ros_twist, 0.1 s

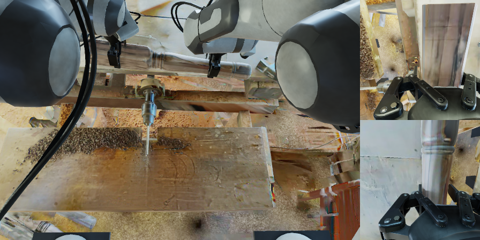R 601 -105 97, -2 7 -100, -100 8 2, 60. L 629 213 121, -2 9 -100, 100 -9 -3, 77. Camera 77 12 840, 40 -1 -92, 0 -100 1

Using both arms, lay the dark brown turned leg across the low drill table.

right_twist: {linear: {x: 0.005, y: 0.000, z: 0.004}, angular: {x: 0.00, y: 0.00, z: 0.00}}
right_gripper: {position: 0.050}
left_twist: {linear: {x: 0.009, y: -0.002, z: 0.001}, angular: {x: -0.01, y: -0.04, z: -0.01}}
left_gripper: {position: 0.066}
